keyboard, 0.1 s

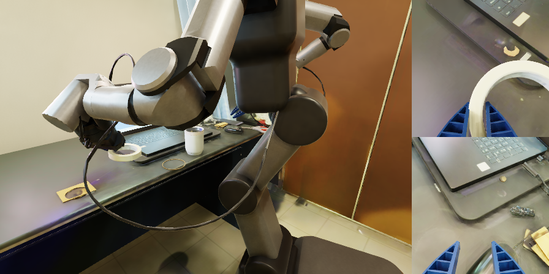R 139 279 1068, -75 65 -8, -22 -14 96, 31. L -311 295 678, -9 71 69, 100 8 5, 15. Camera 378, 0 35 94, 100 0 0

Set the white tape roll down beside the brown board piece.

R> d15 f3 w6 k1 e2 L> a4 f5 s10 q2 l1 x15
